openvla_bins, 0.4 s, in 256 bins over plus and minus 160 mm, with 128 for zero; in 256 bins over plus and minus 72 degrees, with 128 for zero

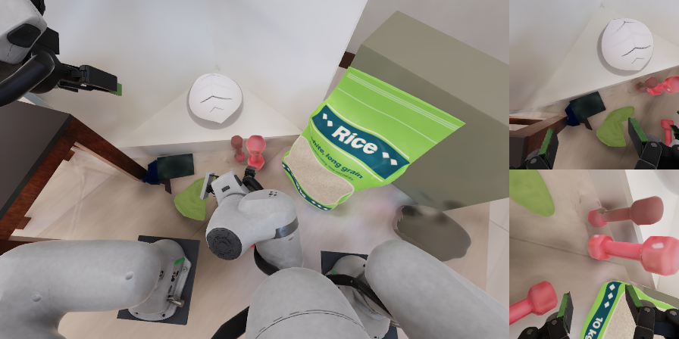R -16 40 696, 12 -27 96, 22 -93 -29, 68. L -322 -167 429, 5 -13 99, 100 9 -4, 87. Camera 825, -1 -37 -93

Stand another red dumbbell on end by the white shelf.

138 143 121 94 124 82 197 128 128 128 128 128 128 255
